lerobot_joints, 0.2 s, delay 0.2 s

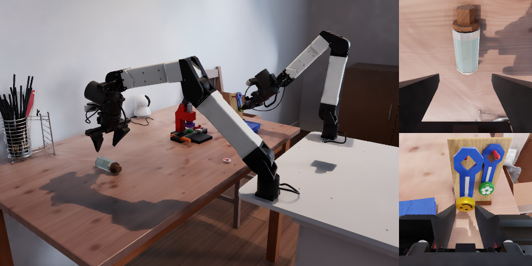R joints 9 86 37 9 14 9, 388 -279 87, 77 -11 -63, -13 -99 1, 29. L joints 15 135 124 -59 7 17, 523 429 85, 34 -2 -94, 4 100 0, 65. Camera -343 1109 502, 55 -77 -33, -81 -58 1
{"right_j1.pos": 8.8, "right_j2.pos": 86.4, "right_j3.pos": 36.9, "right_j4.pos": 9.3, "right_j5.pos": 14.3, "right_j6.pos": 9.0, "right_grip.pos": 33, "left_j1.pos": 14.9, "left_j2.pos": 134.8, "left_j3.pos": 124.4, "left_j4.pos": -59.4, "left_j5.pos": 6.7, "left_j6.pos": 17.3, "left_grip.pos": 74}

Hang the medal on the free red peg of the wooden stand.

{"right_j1.pos": 8.8, "right_j2.pos": 86.4, "right_j3.pos": 36.9, "right_j4.pos": 9.3, "right_j5.pos": 14.3, "right_j6.pos": 9.0, "right_grip.pos": 0, "left_j1.pos": 15.2, "left_j2.pos": 135.4, "left_j3.pos": 120.8, "left_j4.pos": -55.5, "left_j5.pos": 6.9, "left_j6.pos": 16.9, "left_grip.pos": 76}
